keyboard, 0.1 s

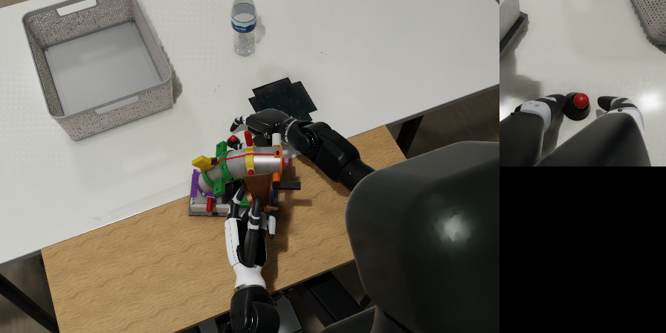R -40 1088 671, -78 63 4, -20 -31 93, 32, tips -21 48 217, -14 95 211, -21 60 145, -42 70 137, -64 81 133. L 3 865 414, 5 -71 70, -29 66 69, 69, tips 22 70 187, 15 157 183, 26 99 132, 45 106 120, 66 117 112. Camera 1107, 0 88 48, 100 0 0

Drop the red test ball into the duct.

R> x1 L> x45
